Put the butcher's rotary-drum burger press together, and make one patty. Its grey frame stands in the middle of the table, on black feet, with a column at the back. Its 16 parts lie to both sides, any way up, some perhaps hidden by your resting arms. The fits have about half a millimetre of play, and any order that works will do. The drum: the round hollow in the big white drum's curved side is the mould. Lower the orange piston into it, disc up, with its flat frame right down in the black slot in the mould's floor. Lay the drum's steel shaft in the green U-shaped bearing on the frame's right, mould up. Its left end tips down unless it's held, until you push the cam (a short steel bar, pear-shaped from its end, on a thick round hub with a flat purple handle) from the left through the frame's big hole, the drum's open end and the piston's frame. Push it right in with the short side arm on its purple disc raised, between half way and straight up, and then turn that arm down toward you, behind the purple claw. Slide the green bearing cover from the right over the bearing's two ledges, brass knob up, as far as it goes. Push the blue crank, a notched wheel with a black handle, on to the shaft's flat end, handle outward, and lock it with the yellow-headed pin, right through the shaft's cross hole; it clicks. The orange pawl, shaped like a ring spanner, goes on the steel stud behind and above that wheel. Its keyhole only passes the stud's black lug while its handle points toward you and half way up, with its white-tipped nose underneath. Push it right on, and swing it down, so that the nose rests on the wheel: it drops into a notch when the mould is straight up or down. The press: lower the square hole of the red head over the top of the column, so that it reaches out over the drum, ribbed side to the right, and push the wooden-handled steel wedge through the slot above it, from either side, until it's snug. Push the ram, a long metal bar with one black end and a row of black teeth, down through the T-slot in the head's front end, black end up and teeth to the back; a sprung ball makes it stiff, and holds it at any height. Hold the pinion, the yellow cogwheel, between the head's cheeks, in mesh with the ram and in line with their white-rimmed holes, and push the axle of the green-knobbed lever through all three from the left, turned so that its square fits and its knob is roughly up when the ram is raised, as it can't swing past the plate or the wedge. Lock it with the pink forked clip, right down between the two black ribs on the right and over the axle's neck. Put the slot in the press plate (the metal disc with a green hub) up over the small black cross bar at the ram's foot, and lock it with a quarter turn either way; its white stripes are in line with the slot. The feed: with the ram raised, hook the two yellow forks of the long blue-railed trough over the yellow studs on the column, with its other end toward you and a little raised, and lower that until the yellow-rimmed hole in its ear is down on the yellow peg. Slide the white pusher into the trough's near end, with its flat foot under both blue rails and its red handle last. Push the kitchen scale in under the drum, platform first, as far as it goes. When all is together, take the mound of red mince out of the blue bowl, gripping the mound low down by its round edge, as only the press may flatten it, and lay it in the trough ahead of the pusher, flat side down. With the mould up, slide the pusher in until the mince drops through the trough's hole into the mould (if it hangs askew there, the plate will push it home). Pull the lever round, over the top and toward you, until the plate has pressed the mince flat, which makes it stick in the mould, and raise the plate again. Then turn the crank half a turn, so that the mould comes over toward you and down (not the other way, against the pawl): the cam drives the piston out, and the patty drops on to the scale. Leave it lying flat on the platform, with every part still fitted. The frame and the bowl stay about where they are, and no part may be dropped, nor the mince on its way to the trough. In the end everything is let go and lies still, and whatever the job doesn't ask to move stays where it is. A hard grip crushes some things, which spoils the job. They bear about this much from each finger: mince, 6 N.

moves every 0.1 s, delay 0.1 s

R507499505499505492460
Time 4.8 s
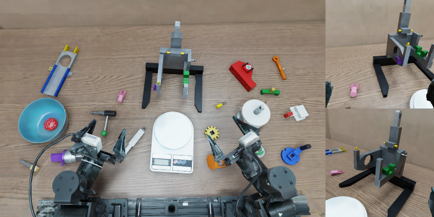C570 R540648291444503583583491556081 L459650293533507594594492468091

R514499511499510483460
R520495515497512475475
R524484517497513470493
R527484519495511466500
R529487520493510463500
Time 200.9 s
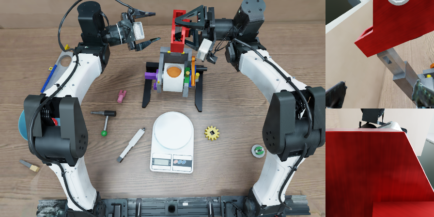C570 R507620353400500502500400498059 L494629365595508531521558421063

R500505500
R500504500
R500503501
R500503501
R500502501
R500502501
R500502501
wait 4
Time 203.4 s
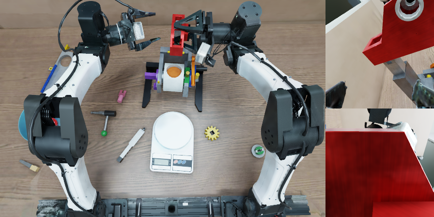C570 R507623353400500501500400498059 L494629365595508531521558421063

R502503501503501501490
R501504500503501500490
R501506500499500499490
R501507501496501498490
R501506501494501499490
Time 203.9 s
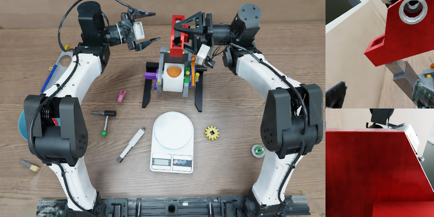C570 R507626353400500501500400500059 L494629365595508531521558421063

R501502500495501500490
R502500500498501501490
R502501501499501501490
R502503500501500501490
R501505500504500501490
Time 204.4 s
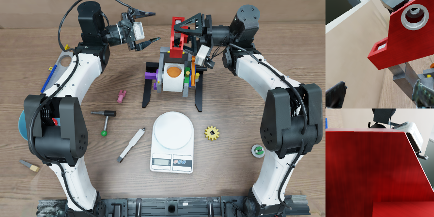C570 R507626353400500501500400497059 L494629365595508531521558421063

R501506500
R501507501
R501508501498501499490
R501509501495501498490
R501510501494501498490
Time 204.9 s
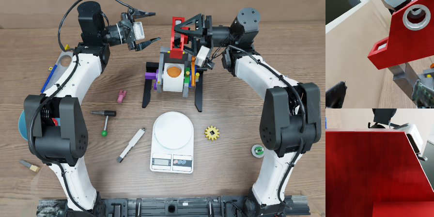C570 R507626353400499502500400496059 L494629365595508531521558421063

R501510501494500499490
R502512501496500500490
R502513501497500500490
R501515501498500501490
R501516500500500501490
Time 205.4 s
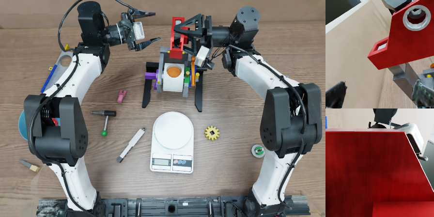C570 R507626353400499502501400496059 L494629365595508531521558421063

R501517501498500500490
R501517501
R501518501497500498490
R501520501495500497490
R501521501496500498490
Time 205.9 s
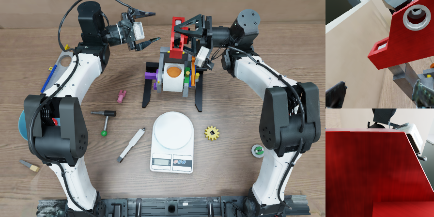C570 R507626353400499502501400496059 L494629365595508531521558421063

R501523501496500498490
R501525501495500499490
R501525501497500500490
R501525501497500500490
R501524501498500499490
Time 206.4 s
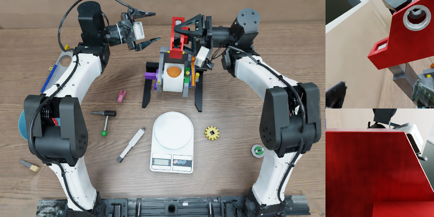C570 R507626353400498502502400495059 L494629365595508531521558421063

R501525501497500498490
R501525501496500498490
R501524501497500498490
R502524501497500498490
R502524501497500498490
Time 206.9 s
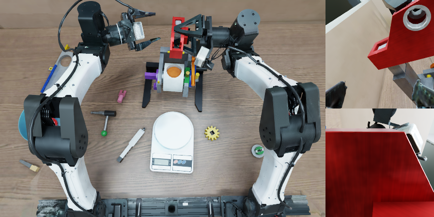C570 R507626353400498502502400495059 L494629365595508531521558421063

R501524501497500499490
R501524500497500499490
R501525501496500498490
R501525501496500498490
R501524500497499499490
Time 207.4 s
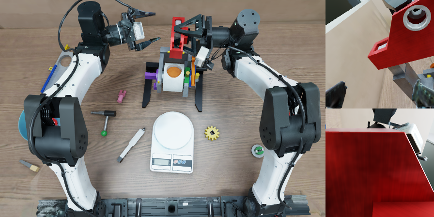C570 R507626353400498502501400495059 L494629365595508531521558421063

R500524500497499499490
R500525500496499499490
R500524501496499498490
R501524501496499498490
R501523500497499499490
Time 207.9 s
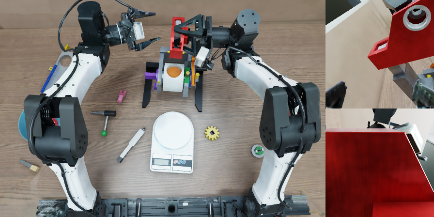C570 R507626353400498502501400495059 L494629365595508531521558421063

R500500500500500500490
R500500500500500500490
hold
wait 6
R500500500499500499490
R500499501
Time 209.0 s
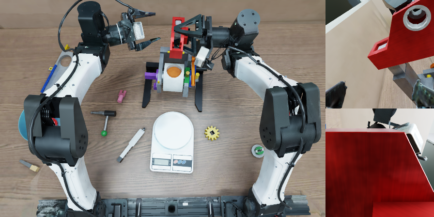C570 R507626353400499502501400496059 L494629365595508531521558421063

R500500501500500498490
R499501501
R500503500499500499490
R500505500497500499490
R500506500495500500490
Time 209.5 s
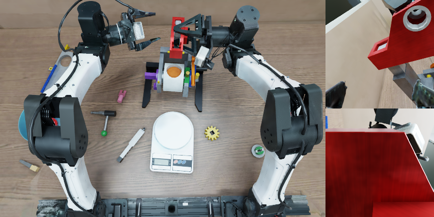C570 R507626353400500502500400496059 L494629365595508531521558421063

R500507500493500500490
R500507501493500501490
R500507501494500501490
R500507501497500501490
R500507501500500501490
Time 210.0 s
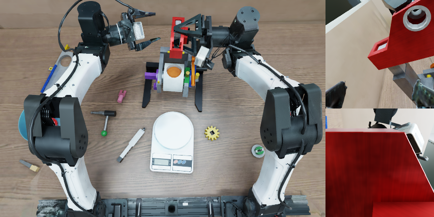C570 R507626353400499502501400496059 L494629365595508531521558421063

R500509501501500500490
R500510501502500499490
R500512501500500498490
R499513500499500498490
R500513501496500499490
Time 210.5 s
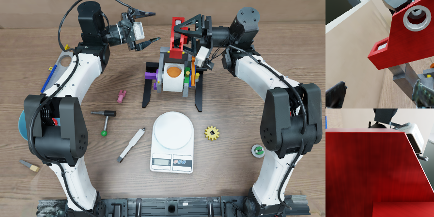C570 R507626353400500502500400496059 L494629365595508531521558421063

R500514501493500499490
R500515501492500500490
R500514501492500500490
R500516501495500500490
R500516501498500501490
R500518501500500500490
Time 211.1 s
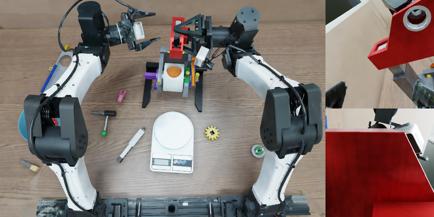C570 R507626353400499502501400496059 L494629365595508531521558421063

R500519501502500500490
R500519501501500499490
R500521501499500498490
R500521501496500498490
R500521501495500498490
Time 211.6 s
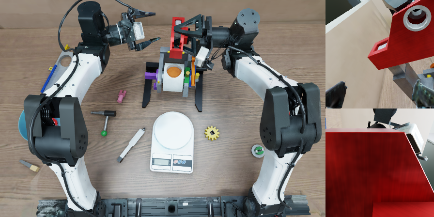C570 R507626353400499503501400496059 L494629365595508531521558421063

R500522501494499498490
R500523501493499499490
R500524501495499499490
R500526501496499500490
R500526501498499500490
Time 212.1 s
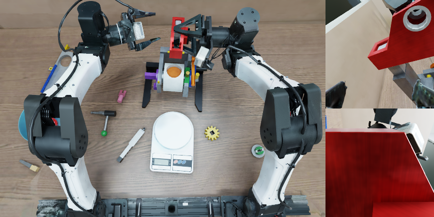C570 R507626353400499502501400495059 L494629365595508531521558421063

R500527501499500500490
R499527501
R499526501498500498490
R500526501497499498490
R500525501497500498490
